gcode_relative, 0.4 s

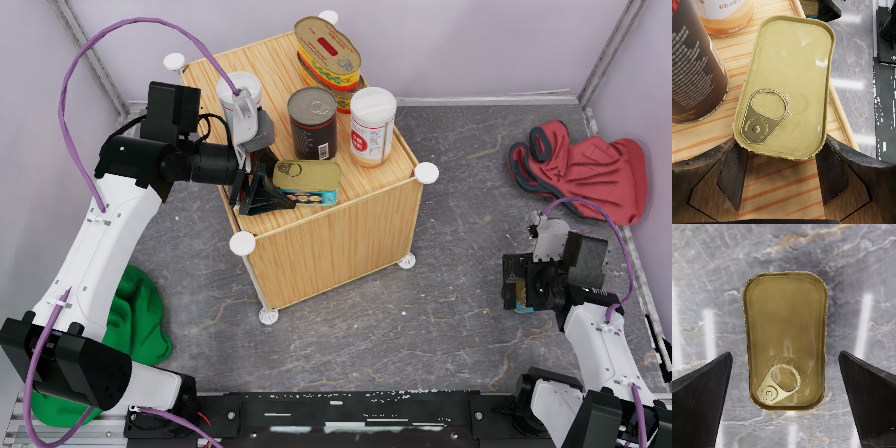R 226 -335 43, 61 6 -79, 8 -100 -2, 84. L 282 98 319, 12 -92 -37, -99 -13 2, 50. Camera -156 1 961, 50 3 -86, 1 -100 -3

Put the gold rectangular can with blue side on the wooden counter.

T1 G91 G1 X2.7 Y0.2 Z-9.9 A-0.1 B-0.1 C0.0 S84.0
T2 G91 G1 X-0.6 Y0.9 Z-1.8 A0.0 B-0.4 C-0.2 S35.4
